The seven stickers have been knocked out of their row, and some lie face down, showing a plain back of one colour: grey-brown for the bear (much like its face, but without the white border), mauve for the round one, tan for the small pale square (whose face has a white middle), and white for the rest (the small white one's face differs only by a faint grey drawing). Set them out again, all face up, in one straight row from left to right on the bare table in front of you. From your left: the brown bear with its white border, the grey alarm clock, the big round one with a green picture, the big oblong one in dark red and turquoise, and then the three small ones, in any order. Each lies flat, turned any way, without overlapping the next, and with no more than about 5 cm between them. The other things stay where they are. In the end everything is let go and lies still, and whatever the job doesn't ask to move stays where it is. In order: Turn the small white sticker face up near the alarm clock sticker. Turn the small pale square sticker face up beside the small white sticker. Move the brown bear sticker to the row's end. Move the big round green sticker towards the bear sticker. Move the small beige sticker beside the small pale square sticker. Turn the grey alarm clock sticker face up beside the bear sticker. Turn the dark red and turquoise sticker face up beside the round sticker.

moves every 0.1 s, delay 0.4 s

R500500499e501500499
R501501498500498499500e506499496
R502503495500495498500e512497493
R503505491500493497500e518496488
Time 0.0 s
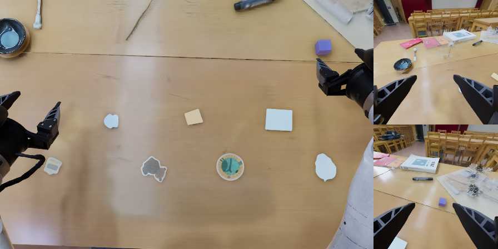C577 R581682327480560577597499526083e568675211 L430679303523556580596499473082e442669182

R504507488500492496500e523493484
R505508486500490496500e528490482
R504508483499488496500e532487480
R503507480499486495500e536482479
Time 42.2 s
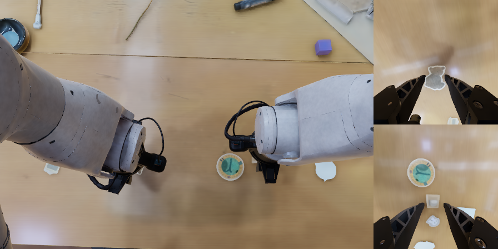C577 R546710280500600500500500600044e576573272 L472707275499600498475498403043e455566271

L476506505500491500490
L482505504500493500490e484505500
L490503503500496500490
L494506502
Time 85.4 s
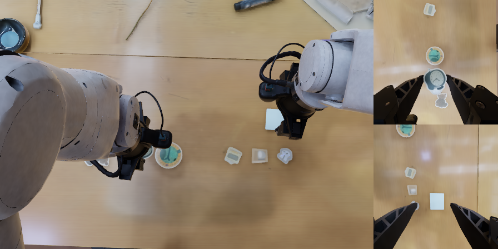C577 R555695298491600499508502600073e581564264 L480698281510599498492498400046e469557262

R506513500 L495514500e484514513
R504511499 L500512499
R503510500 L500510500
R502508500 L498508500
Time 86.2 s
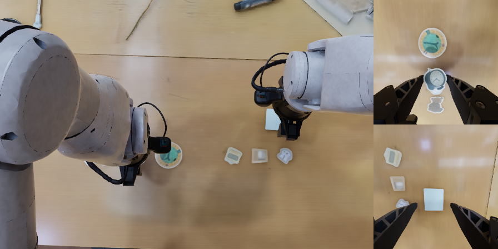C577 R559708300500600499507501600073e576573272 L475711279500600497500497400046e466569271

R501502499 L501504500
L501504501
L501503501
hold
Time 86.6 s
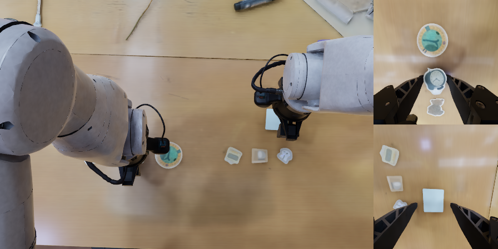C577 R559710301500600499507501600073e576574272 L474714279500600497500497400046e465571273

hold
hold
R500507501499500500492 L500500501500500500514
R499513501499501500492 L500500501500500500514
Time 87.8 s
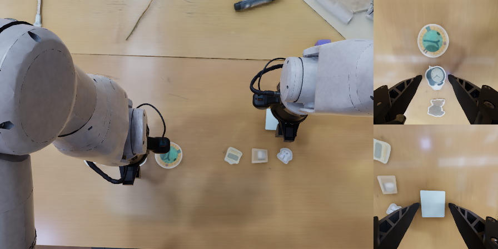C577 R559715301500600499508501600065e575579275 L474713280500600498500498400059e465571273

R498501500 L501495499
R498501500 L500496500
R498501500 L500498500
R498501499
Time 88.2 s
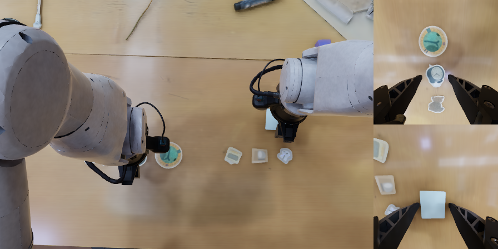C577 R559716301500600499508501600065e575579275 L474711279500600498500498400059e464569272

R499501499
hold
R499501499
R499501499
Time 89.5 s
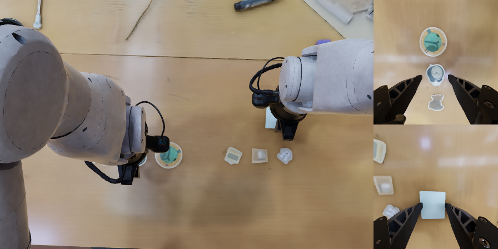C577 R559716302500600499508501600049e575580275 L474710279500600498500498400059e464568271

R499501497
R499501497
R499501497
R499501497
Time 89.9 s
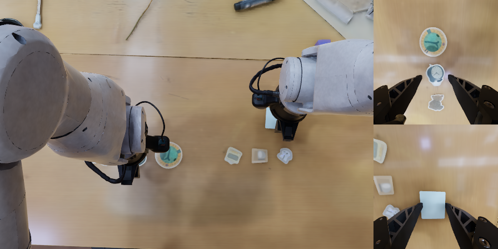C577 R559716301500600499508501600049e575579275 L474710279500600497500497400059e464567271

R499501497
R499501497
R499501497
R496489496 L503487501500502497524
R492477495 L506475502501505494524
R484469496500501506490 L507474504502508490514
R478468495501502511490 L507479502501510487500
R480473495500503514490 L505482502502510486500
R482478495500502515490 L506483503503511486500
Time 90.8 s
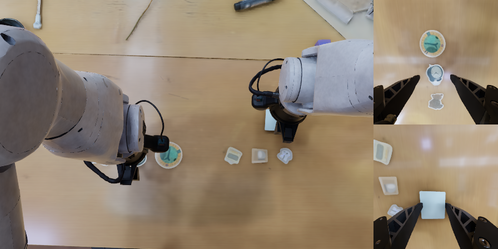C577 R558713300500600498508502600049e576578274 L475706280503600497498497400074e462565270

R485482496500502515490 L506485503503510486500
R487483495499503515490 L506486504503510486500
R487485496499503515490 L506487503504510486500
R487486496499503515490 L506487505505509486500
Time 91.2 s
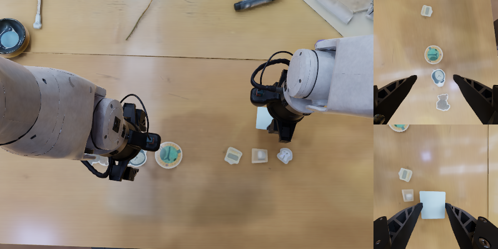C577 R549702298481598499510503599049e582570267 L479697281524597498480503402082e453558264

R488486495499503515490 L506487505506509486500
R489486496499503515490 L506487505507509486500e472505497
R488487496498503515490 L506487504507509486500e471507497
R488487496498503515490 L506488505507508485500
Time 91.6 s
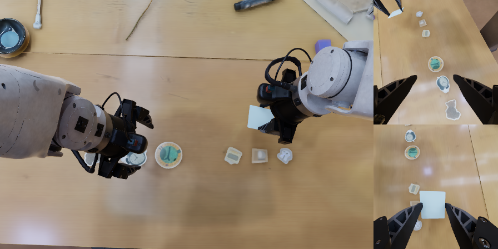C577 R543696296460592498513507599049e592570262 L483691281544590497467513406082e444557262

R489488496498502515490 L506489504507508486500
R489489496498502515490 L506489504507507486500
R489489497498503515490 L507489504508507486500
R488488496498503515490 L506490504509507486500
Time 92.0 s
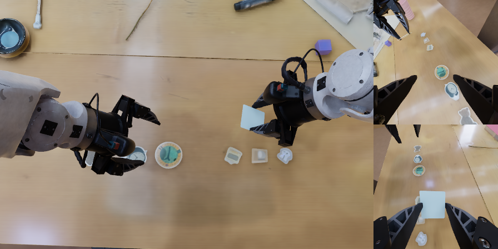C577 R538691294443582499514511598049e599573258 L485686282560580498460528413082e434559261

R488488496498502515490 L507489504509506486500
R488488496497502515490 L508489505509506486500
R489488497497502515490 L508489504509506486500
R489489497498501515490 L508489505510505485500
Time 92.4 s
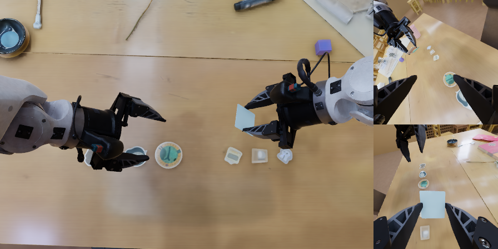C577 R534686293427568499514517598049e605578255 L489681283575566498457546422082e423565261

R489489497498501515490 L508489505510504485500e473530492
R489488497497502515490 L508489504510504486500
R489487496497502515490 L509488504511503486500
R489487496497501515490 L510488504511503486500
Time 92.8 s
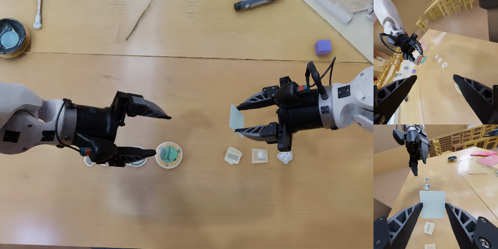C577 R528681291414551499512522597049e609584253 L492676285587549498462564433082e412574259

R489487496497501515490 L510489504510502486500
R489487497497501515490 L511489505510501486500
R489485496497500515490 L514489504511501486500
R488483496497500515490 L516487504511501486500
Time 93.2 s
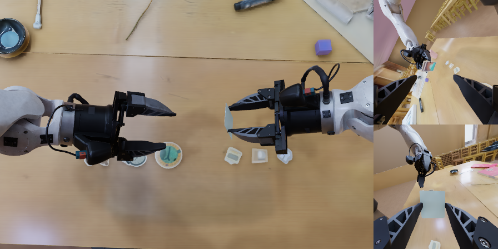C577 R523674289404528499507529596049e611592253 L497669286596527498476582448082e403587257

R491481497498501511490 L520489504507501490500
R493481497499501507490e498496502 L522493503504500495500e518499519
R496486498500500504490e497493503 L515496502e517493516
R498495498 L512500499
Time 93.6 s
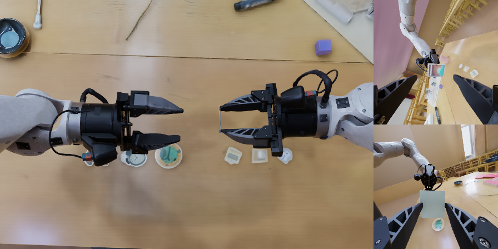C577 R519669288400509499502533594049e612597254 L502664287600509499492592461082e402595258

L513501500
L515501498
L512501498e516494512
L509501498e517492512
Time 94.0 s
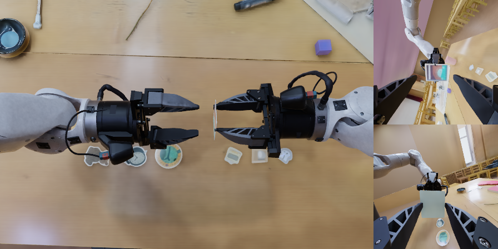C577 R516663287400500499499534594049e611598255 L509662288600502500498594466082e407597264

L507501499
L505501499
Re497496504 L505501499
Re496496504 L505501499e512495507
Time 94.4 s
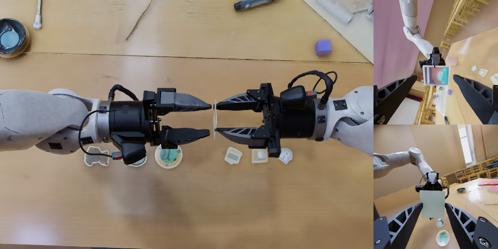C577 R516663287400500499499534594049e611598255 L514661288600501500499594466082e412596267

L506501499e514494508
L505501499
L502501499
hold
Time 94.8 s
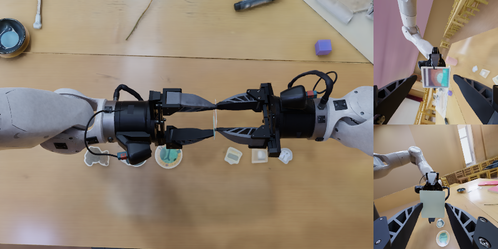C577 R516663287400500499499534594049e610597256 L517662288600501500499594466082e415595270

Le505497503
Le505498503
hold
hold
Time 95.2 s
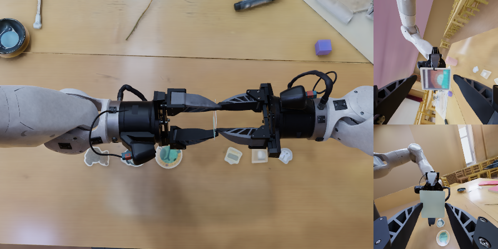C577 R516663287400500499499534594049e610597256 L518662288600502500498594466082e418593271

L500500500500500500469
L500500500500500500469
L500500500500500500480
L501500500500500500491
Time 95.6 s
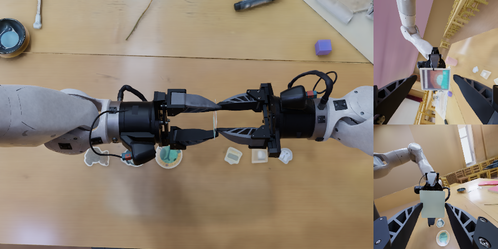C577 R516663287400500499499534594049e610597256 L518662288600502500498594466082e419593272

L501500500500500500491
L500499500500500500491
hold
hold
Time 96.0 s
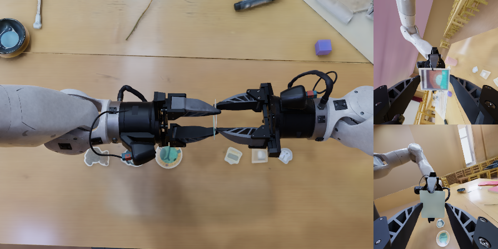C577 R516663287400500499499534594049e610597256 L518662288600502499498594466060e419593272

hold
hold
R500500500500500500514
R501500500500500500514
R500500501500500500510
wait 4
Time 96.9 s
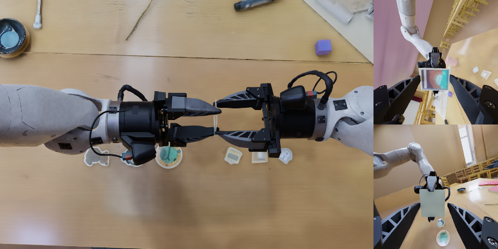C577 R516663287400500499499534594062e610597256 L518661288600502499498594466060e419593272

R512502502 L494508499497500503490
R524504503500500499500 L488514497495500506490
R528508506500502492500 L490515497492499511490
R526508507500501486500 L496513497489499514490
R521505507501500485500 L499510496488499514490
R517504506501501485500 L498510496489499515490
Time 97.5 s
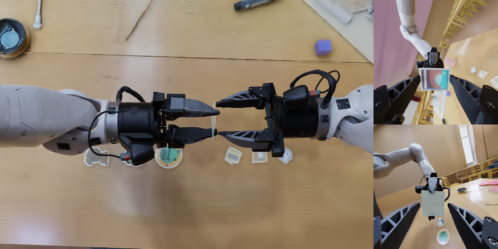C577 R521664287400500498498534594062e611595254 L516665287600506499494592462060e419591271

R514504505501501486500 L499510496489498515490e522471500
R513504504501500486500 L500510496489497515490
R513505504501500485500 L499511495489497515490
R512504504501500485500 L499510496490496514490
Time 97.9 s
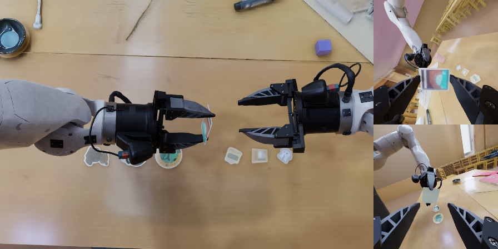C577 R529667289402518499505534594062e613590250 L514669287597524500479583449060e422583271

R511504504501500485500 L499510496490495515490
R511504503501500485500 L499510496490495515490
R511504503501500485500 L499510496491495515490
R511504503501500485500 L499511496491494515490
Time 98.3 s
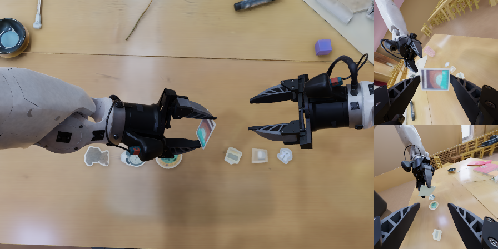C577 R534670291408539499513532594062e612582247 L514674286589545499466568435060e432572270

R511504503500500485500 L501510496491494515490
R511504503500500485500 L501510497492493514490
R510504503501500485500 L500510497493493514490e519490493
R510505503501499485500 L500511496492492515490
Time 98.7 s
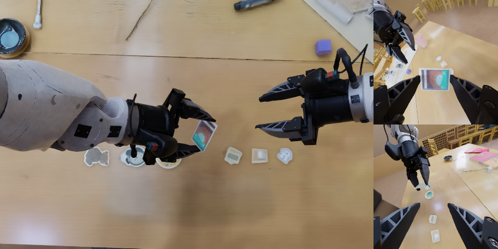C577 R539672292420560500521528594062e607572247 L513679285576565499459546421060e445563268

R510505503501499485500 L501510497493491515490
R510504503501500485500 L501510498494492515490
R509503503501500485500 L501511499495491515490
R509504504501499485500 L501511499495491514490
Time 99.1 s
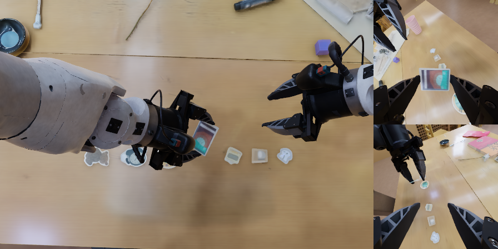C577 R544675294435576500526523594062e601564248 L513684283560580498461527412060e455558265

R509504504500499485500 L501512498495491514490
R510504504500500485500 L501512500496490515490
R510505504501500485500 L502514498497490515490
R510505503501499485500 L503515498497490514490e511513509
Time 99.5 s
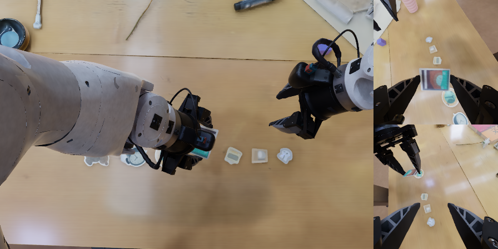C577 R548677295451587500530517594062e594558249 L513688282543590498469513406060e463557263

R510505503500499486500 L503517497497490514490e507518513
R510506503500500486500 L504518498498489514490
R510506504501500487500 L504523497499491511490
R509506504501499489500 L504525498500494508490e504529518
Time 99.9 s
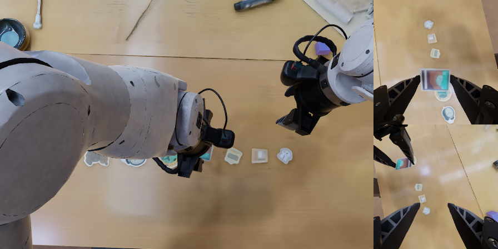C577 R552679296471596500533510594062e585554252 L512694282522597498482502402060e472559263

R508505503500500491500 L502524498500496506490e495530520
R505503502500500494500 L504516498500497503490
R505503503 L503512499
R507504503500500498500 L502512500e490518512
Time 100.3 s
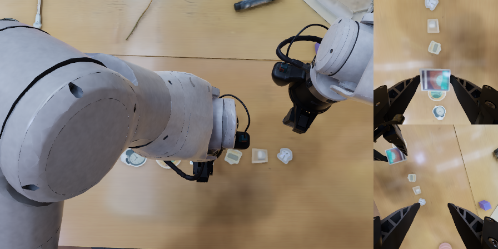C577 R557681298491600500534503594062e576552255 L513702280504600498496498400060e478567267

R508504503 L500512500e484519514
R507504502 L502509500
R505503502 L502507500
R504502501500500499500 L501506501
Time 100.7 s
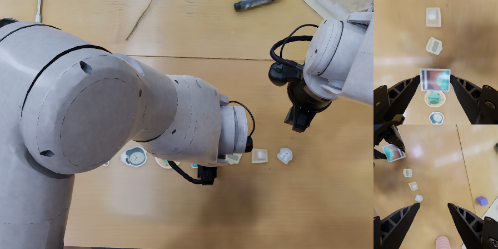C577 R559683299498600500534501594062e573553257 L513710280499600499500499400060e477576272

R504502501 L500505500e492510506
R505502501 L501504501e490510506
R504501501 L501505500
L501505501
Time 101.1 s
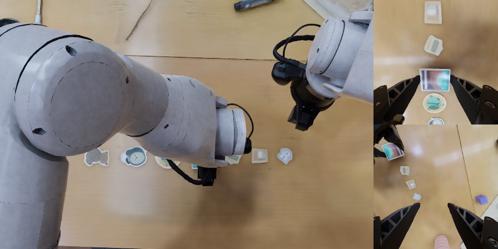C577 R561684300499600500534501594062e573554258 L514713279500600498500498400060e474581275

L500503501
hold
hold
hold
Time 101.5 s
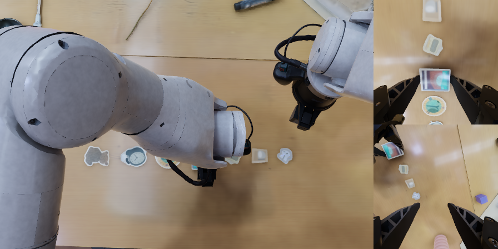C577 R562684300500600500534500594062e573554259 L514715279500600498500498400060e472584277

L501500501500500500514
L500500501500500500513
L500500500500500500510
hold
hold
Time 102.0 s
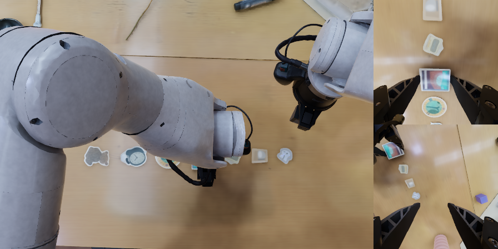C577 R562684300500600500534500594062e573554259 L514715279500600498500498400063e472584277

hold
hold
L496487501
L492474503
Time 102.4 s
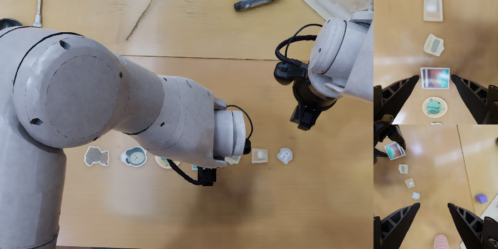C577 R562684300500600500534500594062e573554259 L514715280500600498500498400072e471583277

L484463509
L477461510
L473461512
L472462511
L469463513
L468464513e467475481
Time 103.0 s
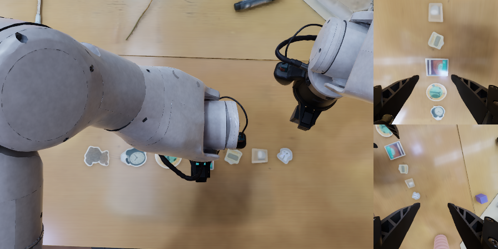C577 R562684300500600500534500594062e573554259 L507702282500600498500498400072e464573274

L474472511e472482484
L480478508
L489489504
L497496503
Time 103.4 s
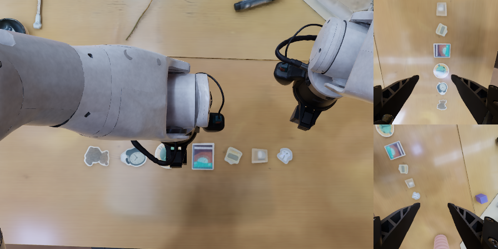C577 R562684300500600500534500594062e573554259 L497689287500600498500498400072e454563268

hold
hold
hold
hold
